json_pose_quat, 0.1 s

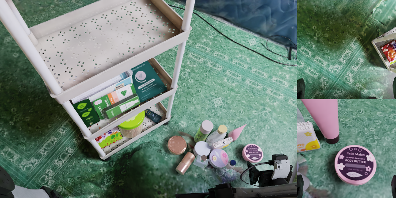R 141 -473 105, 85 7 -52, 8 -100 1, 97. L 269 395 489, 46 -1 -89, 2 -100 2, 98. Camera -35 -34 945, 49 -2 -87, -4 -100 0
{"right": {"position": [0.141, -0.473, 0.105], "rotation": [0.017, -0.870, -0.038, -0.491], "gripper": 0.097}, "left": {"position": [0.269, 0.395, 0.489], "rotation": [0.007, 0.972, 0.011, 0.236], "gripper": 0.098}}

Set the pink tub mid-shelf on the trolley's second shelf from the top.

{"right": {"position": [0.135, -0.493, 0.085], "rotation": [-0.005, -0.871, -0.008, -0.491], "gripper": 0.098}, "left": {"position": [0.270, 0.395, 0.489]}}
